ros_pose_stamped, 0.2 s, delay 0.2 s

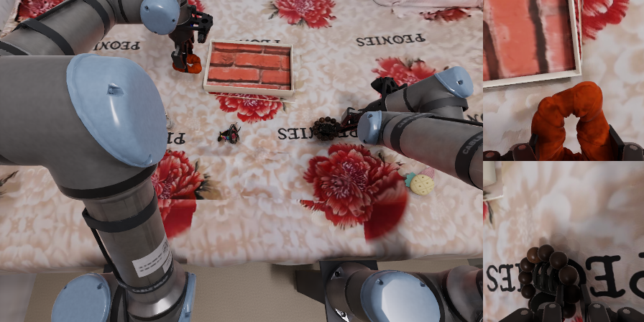R 482 -332 48, 15 47 -87, -15 -86 -49, 19. L 698 176 114, 0 2 -100, -98 21 0, 61. Camera 72 5 737, 39 -1 -92, -1 -100 1
right_pose: {position: {x: 0.4822, y: -0.3323, z: 0.0484}, orientation: {x: -0.963, y: 0.090, z: -0.053, w: 0.248}}
right_gripper: {position: 0.0187}
left_pose: {position: {x: 0.6977, y: 0.1759, z: 0.1138}, orientation: {x: -0.630, y: 0.777, z: 0.008, w: 0.007}}
left_gripper: {position: 0.0610}

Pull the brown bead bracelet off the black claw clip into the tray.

right_pose: {position: {x: 0.4821, y: -0.3323, z: 0.0484}, orientation: {x: -0.963, y: 0.090, z: -0.052, w: 0.248}}
right_gripper: {position: 0.0004}
left_pose: {position: {x: 0.7591, y: 0.0652, z: 0.0733}, orientation: {x: -0.632, y: 0.775, z: 0.033, w: 0.012}}
left_gripper: {position: 0.0213}
